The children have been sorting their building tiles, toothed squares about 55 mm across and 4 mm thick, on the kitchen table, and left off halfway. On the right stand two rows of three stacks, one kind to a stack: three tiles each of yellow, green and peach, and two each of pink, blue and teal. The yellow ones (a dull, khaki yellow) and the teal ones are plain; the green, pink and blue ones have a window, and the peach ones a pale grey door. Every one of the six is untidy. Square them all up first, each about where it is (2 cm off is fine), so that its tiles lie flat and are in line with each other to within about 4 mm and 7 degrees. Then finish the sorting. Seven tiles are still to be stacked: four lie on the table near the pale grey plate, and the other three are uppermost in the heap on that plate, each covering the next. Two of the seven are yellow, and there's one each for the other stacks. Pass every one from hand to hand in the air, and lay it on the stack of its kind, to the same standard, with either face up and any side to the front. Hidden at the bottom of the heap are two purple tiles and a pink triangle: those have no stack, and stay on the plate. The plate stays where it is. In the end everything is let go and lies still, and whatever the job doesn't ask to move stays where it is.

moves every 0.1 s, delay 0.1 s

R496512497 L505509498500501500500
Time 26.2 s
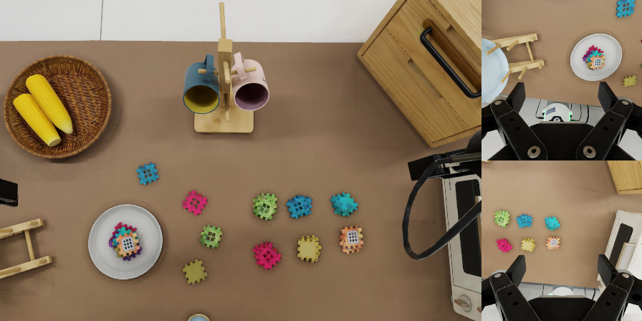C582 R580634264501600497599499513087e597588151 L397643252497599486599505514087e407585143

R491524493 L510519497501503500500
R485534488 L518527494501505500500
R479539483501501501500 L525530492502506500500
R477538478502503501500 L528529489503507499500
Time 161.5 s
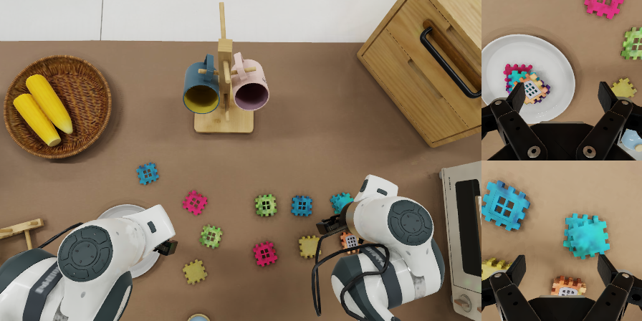C582 R566722245498600501592501540087e595589152 L448702235498600499595502469087e413584135

R515509517499486500500
R513509514499486501500
R511509511500487501500
R510509510500488501500
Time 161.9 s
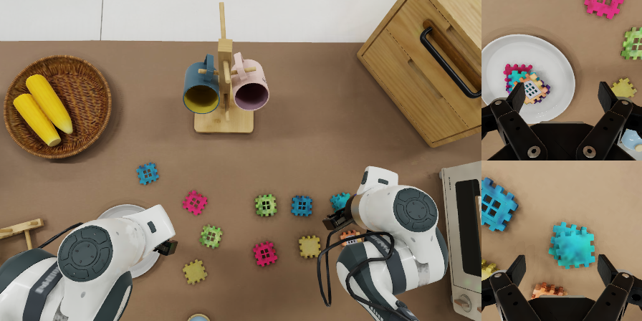C582 R569724249498600500586501551087e596590156 L448702235498600499595502469087e413584135

R510508510500489500500
R508509510501492500500
R507510509501494501500
R506509508501496501500
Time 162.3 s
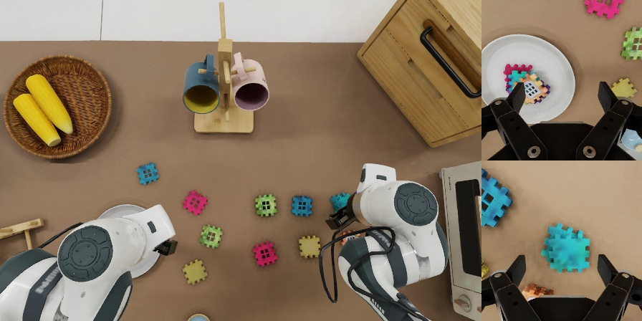C582 R571726250499600499581502558087e596591159 L448702235498600499595502469087e413584135

R505506507501497501500
R505504507
R505502507
R505502507
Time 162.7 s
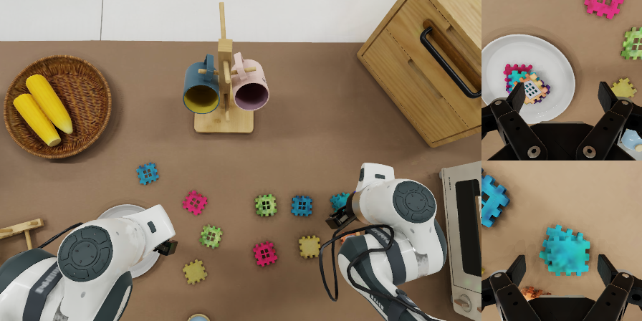C582 R571728251499600498580502559087e597592160 L448702235498600499595502469087e413584135

R505502506
R504502505
R503502504
R503502504
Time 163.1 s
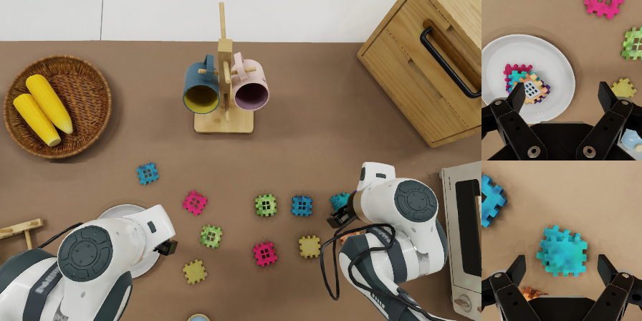C582 R572728251498600499580502560087e597592160 L448702235498600499595502469087e413584135

R503501504
R502501503
R501501502
hold
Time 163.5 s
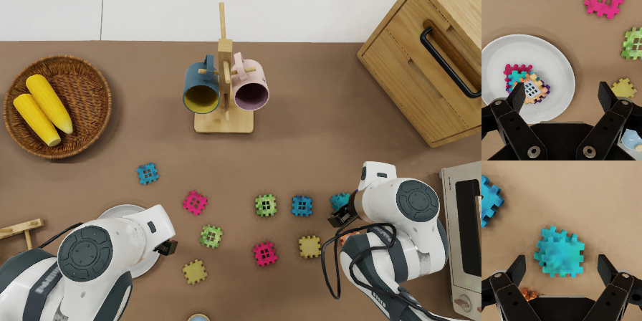C582 R572728252498600499580502561087e597592161 L448702235498600499595502469087e413584135

hold
R500500501501500500460
R500500501501500500460
R500500500500500500460
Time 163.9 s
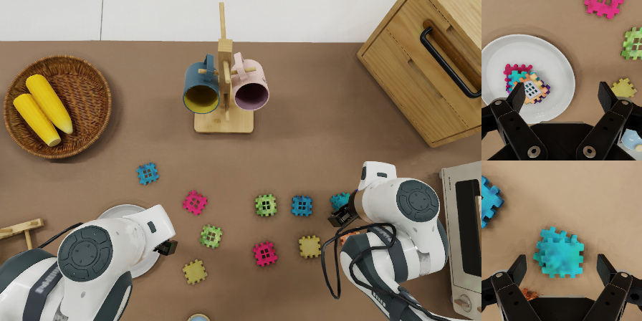C582 R572728252498600500580502561077e597592161 L448702235498600499595502469087e413584135

R500501500500500500474
R500501500500500500491
R500501500500500500492
R500501500500500500492
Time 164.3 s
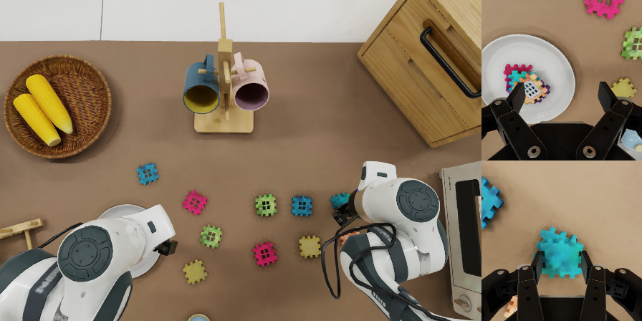C582 R572728252498600500580502561050e597592161 L448702235498600499595502469087e413584135

R500501500500500500492
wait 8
R500497500
R500494500
R499493500500507500490
R497493500500513500490
R495493500500519500490
R492493500499522500490
R491495500499524500490
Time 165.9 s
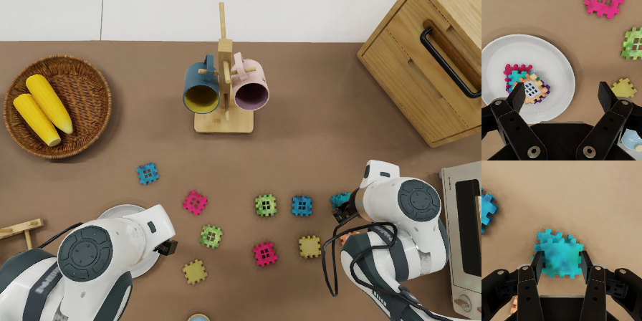C582 R572728253498600500585502552050e597592161 L448702235498600499595502469087e413584135

R491496500499525500490
R493498499499518500490
R494500499499512500490
R496499499499507500490
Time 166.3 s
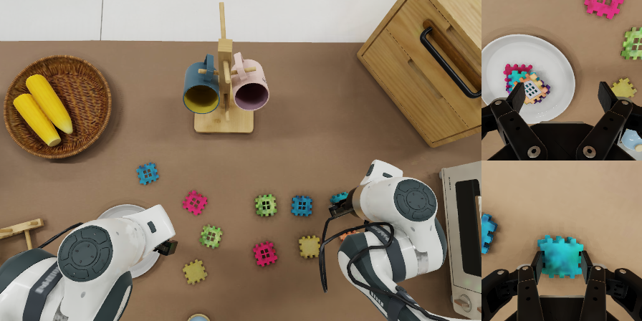C582 R571728253498600501593502536050e596592161 L448702235498600499595502469087e413584135

R496498499499505500490
R496498499499504500490
R496498499499504500490
R496498499499504500525
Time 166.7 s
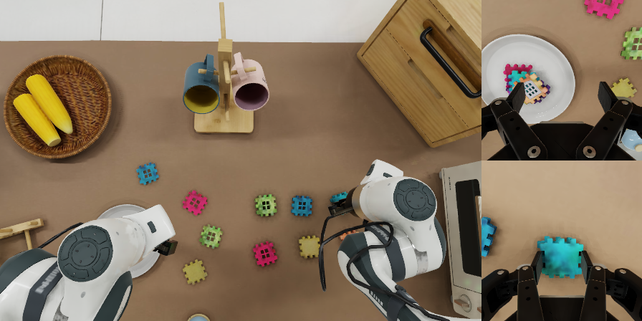C582 R571728254498600501594502534050e596592161 L448702235498600499595502469087e413584135

R496498498499504500525
R496498498499503500525
R496497498499503500514
R496497499500503500500
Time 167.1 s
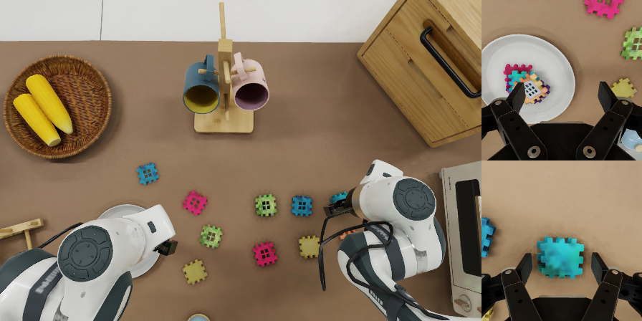C582 R571728253498600500594502533075e596592162 L448702235498600499595502469087e413584135

R496496499500503500500
R496496499500503500500
R497496499500503500500
R497496499500503500500
R497496499500503500500
R496496499500503500500
R496497499500503500500
R497499499
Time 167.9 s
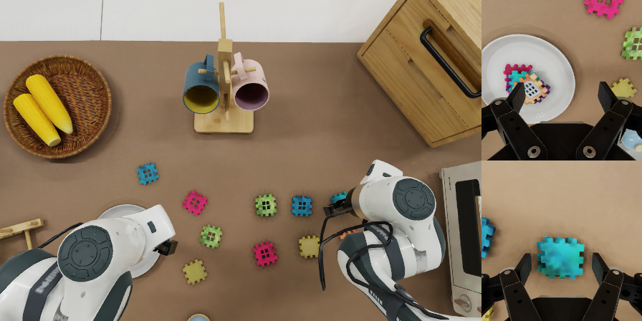C582 R571729253498600500594502533076e596592162 L448702235498600499595502469087e413584135

R497501499
R498502499
R498502499
R498501499
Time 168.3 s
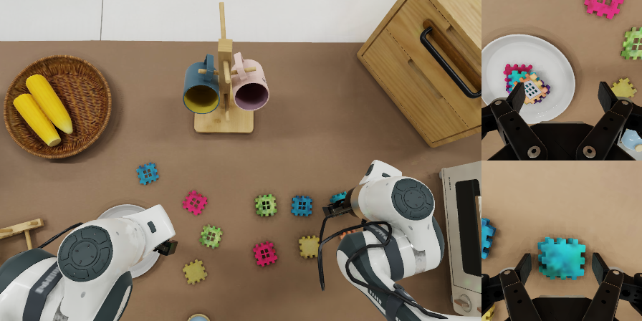C582 R570729253498600500595502532076e596593162 L448702235498600499595502469087e413584135

R498499499
R498498499
R498498500
R498498500
R498498499
R498498499
R498497499
R498497499
R498497499
R498497499
R498498499
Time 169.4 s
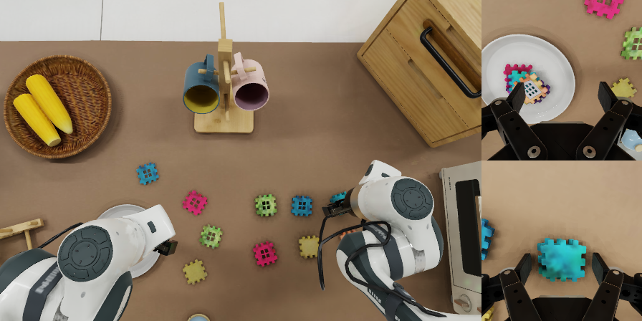C582 R570730253498600500595502532076e596593163 L448702235498600499595502469087e413584135

R498498500
R499498500
R500497500
R501498500
